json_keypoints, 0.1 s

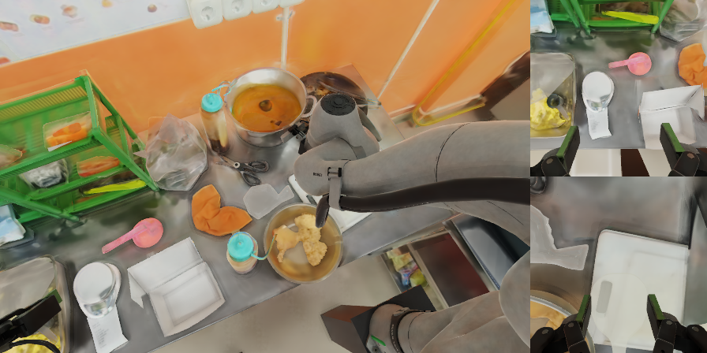R 490 -266 105, 0 0 -100, 35 -94 0, 67. L 352 367 385, 48 0 -88, 2 -100 2, 90. Camera 215 3 878, 38 -16 -91, -38 -92 0
{"right": {"points": [489.9, -266.7, 225.3, 474.2, -225.5, 105.5, 505.1, -307.0, 105.1]}, "left": {"points": [294.6, 367.1, 490.8, 353.5, 311.9, 386.3, 350.8, 422.0, 384.6]}}

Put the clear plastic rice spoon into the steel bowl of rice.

{"right": {"points": [489.4, -265.1, 225.9, 481.0, -242.4, 106.0, 497.8, -286.7, 105.9]}}
